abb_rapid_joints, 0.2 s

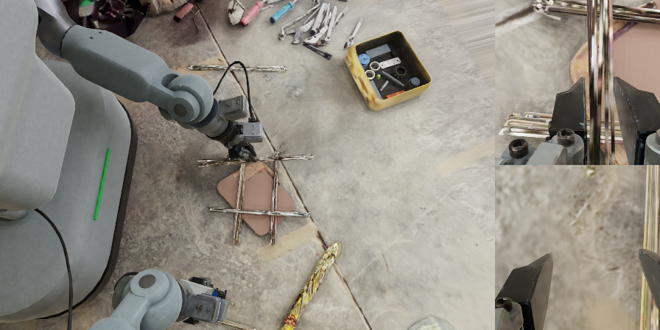R joints -33 37 -61 102 107 -4 51, 277 -228 62, 21 -3 -98, -14 -99 0, 49. L joints 79 -79 -12 -98 -39 43 -30, 363 130 75, 46 -8 -88, 9 -99 13, 16. Camera 366 -182 979, -2 31 -95, 100 7 0
T_ROB_R: MoveAbsJ [-32.7,36.9,-60.7,102.1,107.5,-4.2,51.2], vmax, fine, tool0;
T_ROB_R: g_MoveTo 49.5;
T_ROB_L: MoveAbsJ [79.4,-79.5,-12.3,-98.0,-39.2,43.0,-30.2], vmax, fine, tool0;
T_ROB_L: g_MoveTo 15.8;

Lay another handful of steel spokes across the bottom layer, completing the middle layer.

T_ROB_R: MoveAbsJ [-35.0,35.0,-60.1,101.7,106.2,-3.2,49.2], vmax, fine, tool0;
T_ROB_R: g_MoveTo 49.7;
T_ROB_L: MoveAbsJ [73.9,-77.6,-5.8,-94.8,-46.4,43.4,-37.5], vmax, fine, tool0;
T_ROB_L: g_MoveTo 0.0;
